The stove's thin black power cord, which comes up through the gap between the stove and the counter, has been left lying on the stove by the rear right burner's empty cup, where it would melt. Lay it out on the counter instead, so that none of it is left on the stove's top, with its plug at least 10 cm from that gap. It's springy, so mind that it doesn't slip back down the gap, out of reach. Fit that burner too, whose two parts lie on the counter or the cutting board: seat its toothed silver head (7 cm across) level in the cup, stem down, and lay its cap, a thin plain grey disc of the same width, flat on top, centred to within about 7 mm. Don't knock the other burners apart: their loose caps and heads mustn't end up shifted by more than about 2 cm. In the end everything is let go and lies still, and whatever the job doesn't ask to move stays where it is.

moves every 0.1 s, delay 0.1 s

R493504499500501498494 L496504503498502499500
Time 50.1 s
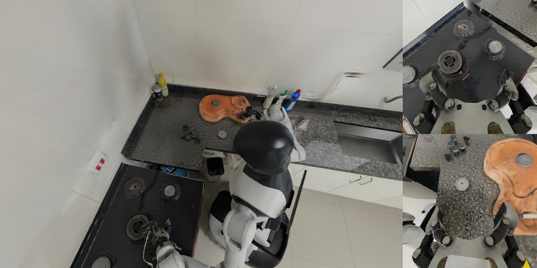C558 R577766442420559513518502598121e659767374 L436759272456556570584500554120e528766212

R486508497499502496495 L492508506496503498500
R469516492499504492480e509485513 L481517514492506495470e472467479
R458524490499506489483e511477525 L473524521489510493470e457450475
R455533485497504484485 L467537523483513491460
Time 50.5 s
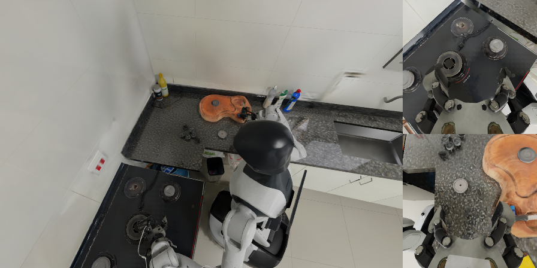C558 R569770442426565518525502597106e660764378 L431763277463563568588500548103e520759208

R456536485495504483494 L466538526483513492466
R473521489498501490500 L476524515488508495477
R475521491498500490500e494471543 L475526512488507496485
R470530494496504487500e483457562 L469534521486510495491
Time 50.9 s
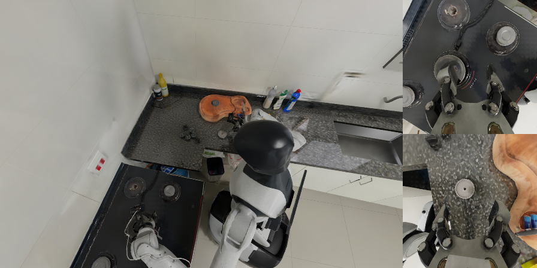C558 R555781438441578519532502595096e659755395 L420776285479578559594499534061e499740208

R471537494497501487500 L461542526482513496488e444520565
R477534499498500491500 L457543534482515496492e443521581
R483528503499500495500 L461540538484513497492e451511580
R488524504 L467534537488510498495
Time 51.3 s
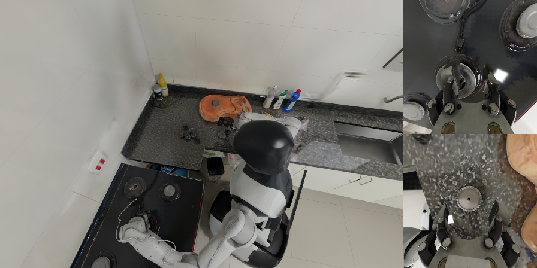C558 R544794437452586517535501593096e652742414 L408792292492590543598499520048e484744226

R495518502 L479526528495504499500
R499513501 L487523521
R500507501 L492520513e493495516
R500503501 L494516510e494492511
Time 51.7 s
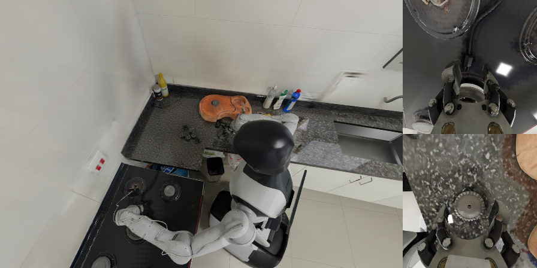C558 R542800438453587517535501594096e649738419 L400804303495593537599500514044e475745245

L495510502
L497506502
L499503502
hold
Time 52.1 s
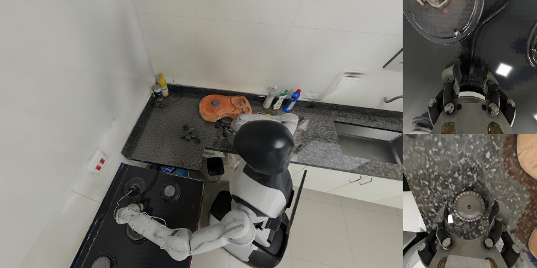C558 R542801438454587517535500594096e649738419 L398807304495593537599499515044e474744248

hold
hold
R500501499500500500488 L499502501
R501502498500500500488 L498504502500502500500
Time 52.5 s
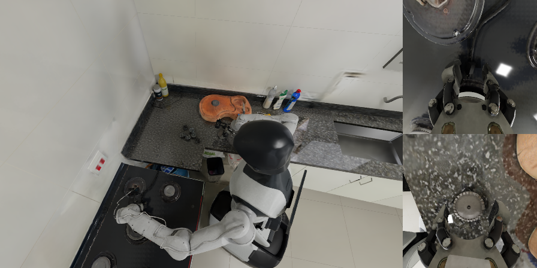C558 R542801438454587517535500594094e649738419 L398808304495593537599499515044e474744249

R500502498500500500464 L498505502
R499502498500500500470 L497505503
R499501499500500500481 L498503501500501500488
R500501498499500500483 L499502499499501500488
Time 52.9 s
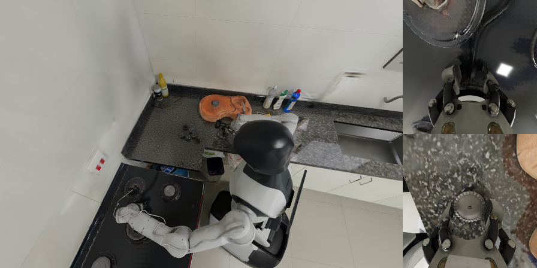C558 R542801438453587518535500593074e649738419 L398810306496593538599499513042e473743251

R499496498500500501483 L499501496499500500485
R498490498500500502483 L500501498500499500491
R494477497501499504490 L500501498500500500488
R490467496502499505490 L500501499500500500492
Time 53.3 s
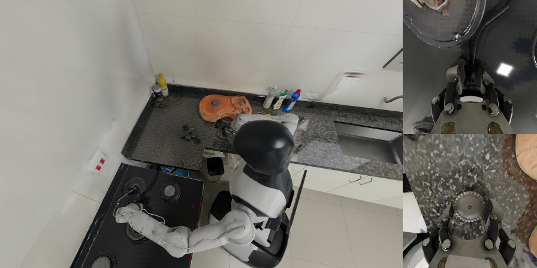C558 R541799438452586518536500593074e649737419 L397810305496593537599499512025e472741251

R473470487502499505490 L500500499499500500476
R459478479502498505490 L500500499500500500479
R451485472502495503490 L500500500500500500482e498493496
R448489470502495502490 L500500500500500500482e498492496
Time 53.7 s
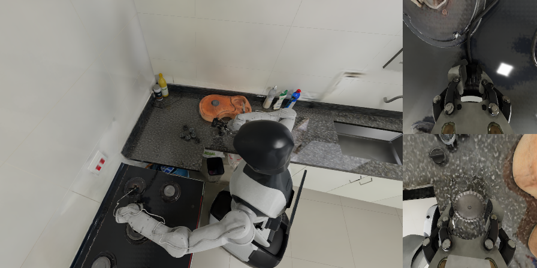C558 R529789431446582518535503594073e640728425 L397810305496593537599499512019e472741251

R448492472504495500490 L500501498499500501482
R447494469503495500490
R446496466501495500490
R446498465500495501490
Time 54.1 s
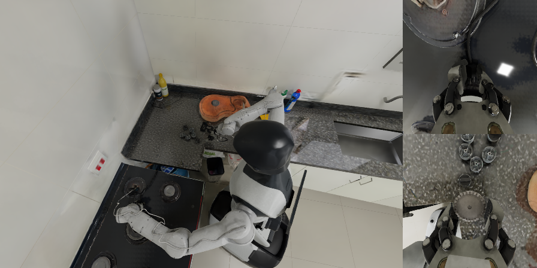C558 R508785420443580518530501595073e612704434 L397810305496593537599500512019e472740250

R447501463500494500490
R449504462500494499490
R450507460500495498490 Le498493500
R451509459499495497490 Le497492500
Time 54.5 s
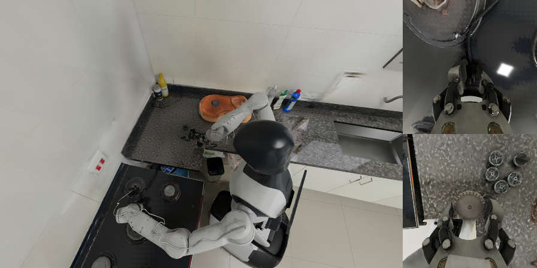C558 R487785406442581514524500597073e587701431 L397810305495593538599500513019e472739249

R459514461499495496490
R467518465499497495490
R480525469498498494490
R488528471498499493490e467508478
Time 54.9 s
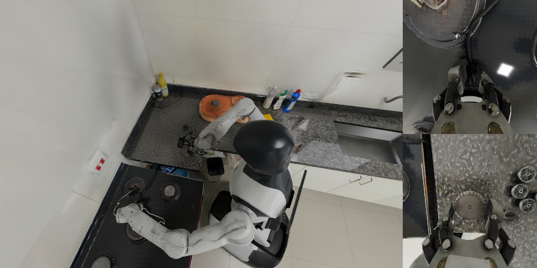C558 R471791392446584510519500598073e567704423 L397810305495593537599500512019e472738249

R496526482499500495490e477505484
R497521491
R500515499
R501510499 Le498493501
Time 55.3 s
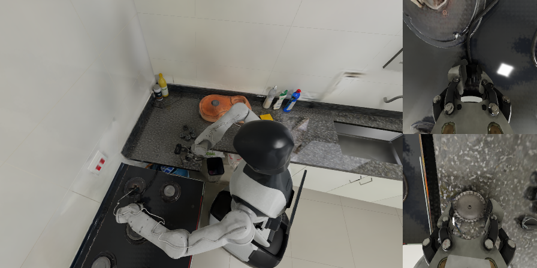C558 R469800386451586509518500598073e558706418 L397810305495593537599500512019e471737249

R500504499e497497497 Le498493501
Re498495497
hold
hold
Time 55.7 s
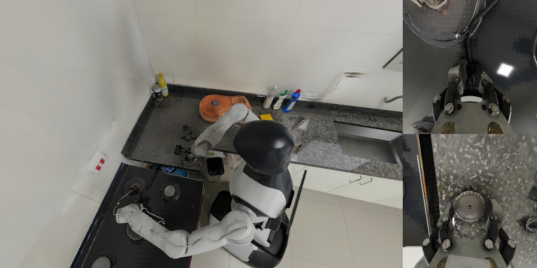C558 R469801386450586509518500598073e557707417 L397810305495593537599500513019e471736249

hold
hold
hold
hold
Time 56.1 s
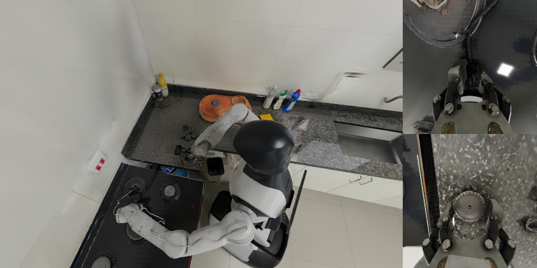C558 R469801386450586509518500598073e557706417 L397810305495593537599500512019e471736248

R501500500499500499515 L501494500
R501500500499500499515 L502489501
R500500500500500500512 L503475503
R498499500 L504464506
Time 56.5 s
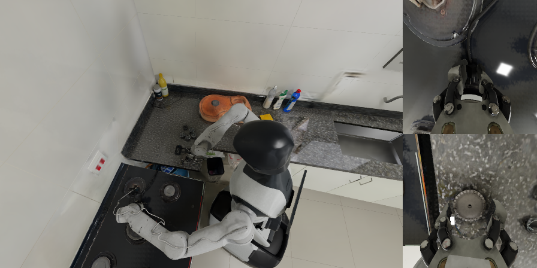C558 R470802386452587509518500598086e558706417 L399808305496593536599499513019e471735247

R500492501500500502500e502490498 L507456518503499501490
R502485502500500503500e506485500 L510456529505498502490
R505470507502500505500 L514456544507496502490
R508461512502501507500 L516457552508495502490
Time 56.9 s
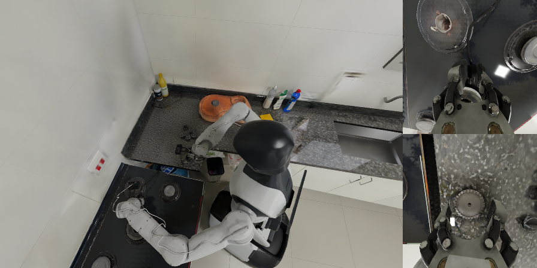C558 R470798386449586509518501598086e560703418 L403793313495592540599499516019e471731243

R514465530501505506500 L518460557509495503490
R520474544500509504500 L519463559508494503490
R524481557501511503500 L522470561507493503490
R524482559501511502500 L523474562507492503490
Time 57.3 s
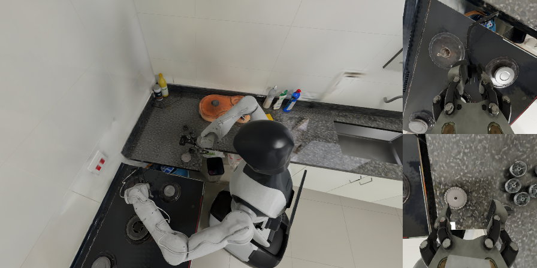C558 R477787399445582515526501596086e572697424 L409780334487587548596499527019e470730246

R525483560501512502500 L525482562505490502490e497511529
R525483559500512502500 L526487563504488502490e497513537
R526484559500512501500 L530494566503487501490
R525483560501512502500 L530497565502487500490
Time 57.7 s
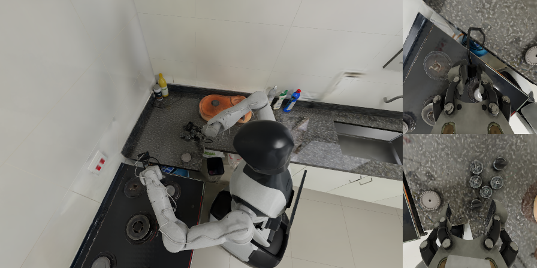C558 R487781423446581524542500591086e588695429 L418775358476584549590500544019e469733258

R525484559501511502500 L529501563502488500490
R526486559500511501500 L526504560501487501490
R527489559500512500500 L523512555500489501490
R527492558500512500500 L522516553500491500490
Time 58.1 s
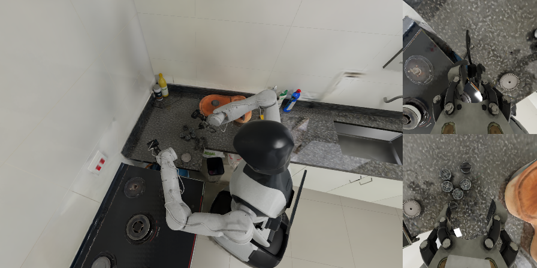C558 R497776445450580533555500584086e601694431 L429777382466583544579500561018e472735278

R529497555499511500500 L517524546500491499490
R531500555499511499500 L516528544500493499490
R531502555498511498505 L513531536499494499490
R531502554498511499505 L511532531498495499490
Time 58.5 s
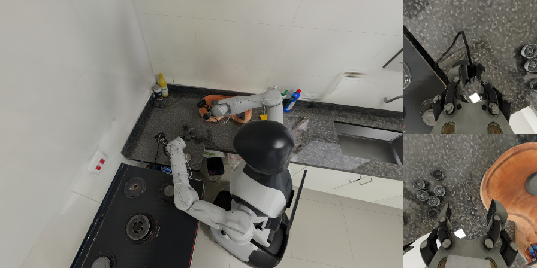C558 R509775467457582538567500574087e609696432 L436787400462583540572499569018e480737298

R532502554498511499505 L506527519499497499490
R532503554498511498500 L504524510
R531502555498511498500 L500517504
R532504554498511498500 L501511503
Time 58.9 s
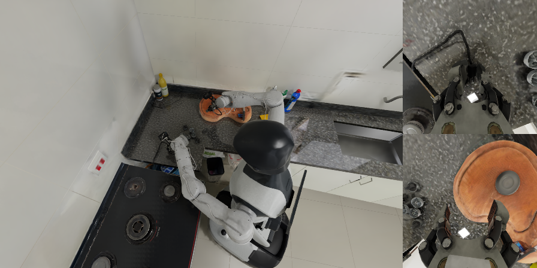C558 R521776488465584542577501564092e612698432 L439798407461584538570500572018e488738309

R532506552498511498500e497512504 L500503502501499500540
R531507551498510498500e492513505 L500500502501499500540
R520514541495508498500 L500498502500500500540
R510521532494505496500 L500498502500500500540
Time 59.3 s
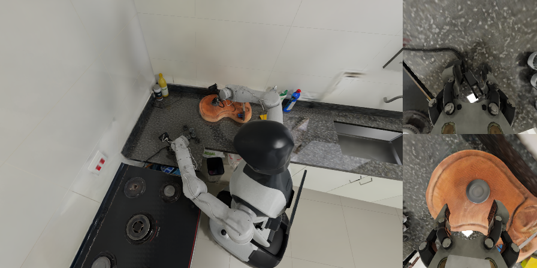C558 R533779508473586543585501553092e609702434 L439801407461584537569500572051e490739310

R499525521494502495500 L499497501501500500530
R497528515495501496500 L499497501501500500518
R497523507497500497500 L499498500500500500505
R500517503
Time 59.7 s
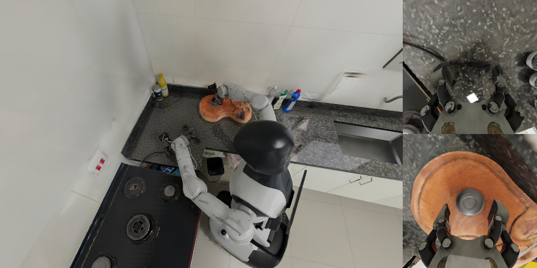C558 R533788516478591536586501550092e596708435 L439800408461584538569500572087e490739310

R500508501
R500503500
hold
hold
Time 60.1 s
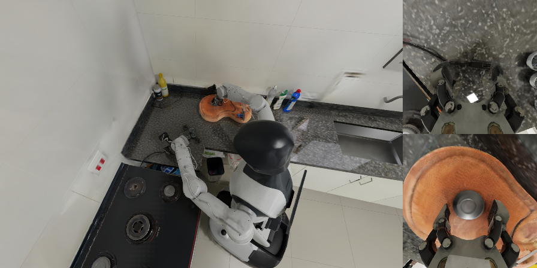C558 R533791516479591536586500550092e593710435 L439800408461584538569500572087e490739310

hold
L502493499
L503486497
L507473493501501501500
L511466488501502501500
L526470481500509500500
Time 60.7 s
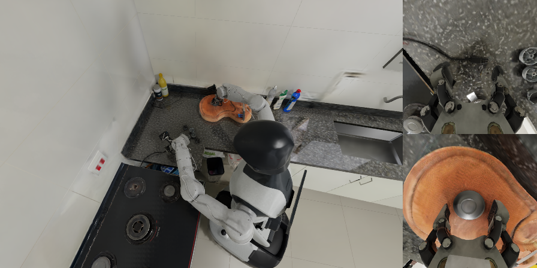C558 R533791516479591536586500551092e593710435 L442793405462584538570500572087e486738305

L538478474500515500500
L545491467500515500500
L548501465499514500500
L548510466498512499507
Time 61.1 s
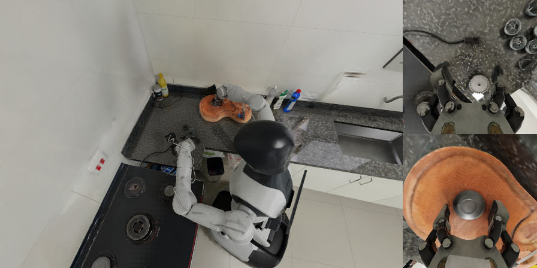C558 R533791516479591536586500550092e593710435 L456785395469584544581500558087e477739290

L545513467498510498507
L529521480498507498506
L514526494498504499500
L502528503
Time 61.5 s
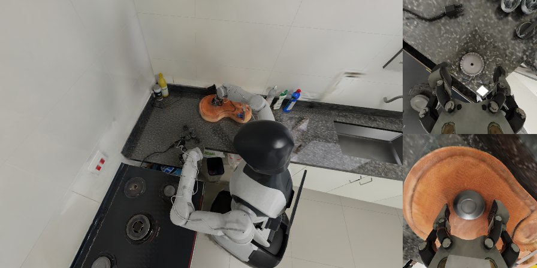C558 R533791516479591536586500550092e593710435 L470790385476586545588499548095e475743280

L498528508498500499500
L497523505
L499517502
L500509500
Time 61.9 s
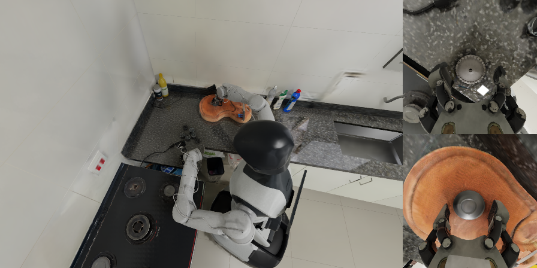C558 R533791516479591536586500550092e593710435 L470799388477587544588500548095e477746282

L501504499
hold
hold
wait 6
R499500499500500500491 L499502499500500500489
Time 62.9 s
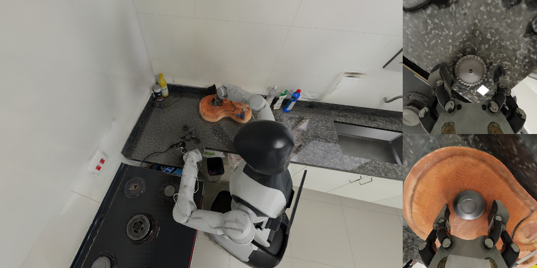C558 R533791516479591536586500550092e593710435 L470801387477587544588500548095e477747282

R499501497500500500491 L498502498500500500489
R499501498500500500466 L498502499500500500464
R500501500500500500471 L499501500500500500470
R501502500500501500481 L499501501500500500481
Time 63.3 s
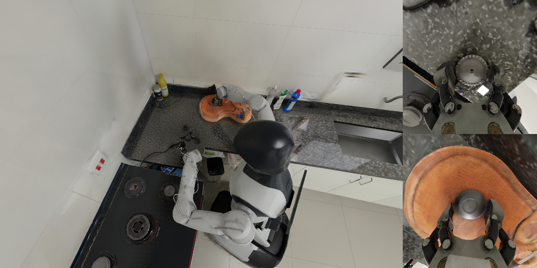C558 R533791516479591536586500551073e594710435 L469801387477587544588500548074e477748281

R500502500500500500486 L499501501500500500483
R500496499501500500486 L499494500501500500483
R500491498501500501486 L499488499501500500483
R496478494503500502490 L495475496503499501490
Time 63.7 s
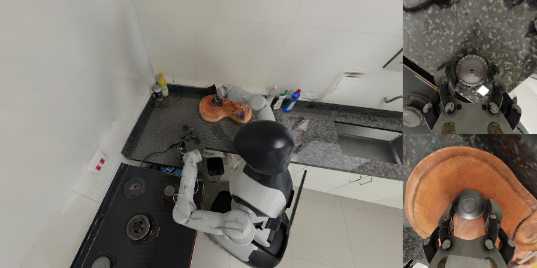C558 R533790515478591536586500551070e595709435 L469801387477587544588500547074e476747281

R494467492506500503490 L491464495504499503490
R482473475505495504490 L474468484504495503490
R473484461504492504490 L460477475503491502490
R467494449503490502490 L449486467502488501490
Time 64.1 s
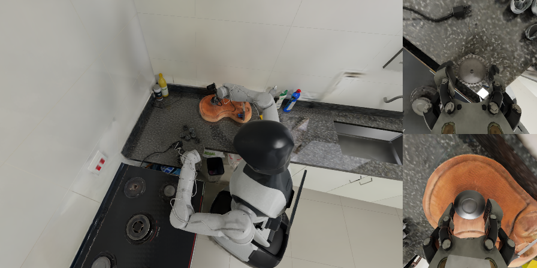C558 R528781509474587541585500553070e602703434 L462790382472584547586500551074e474744275

R465496446503489502490 L448488466501488500490
R464498444503488503490 L446491464501488500490
R465498445503488503490e503501500 L446494463501488501490e500502475
R465498444503488503490e498502501 L448498462500488500490e501503478
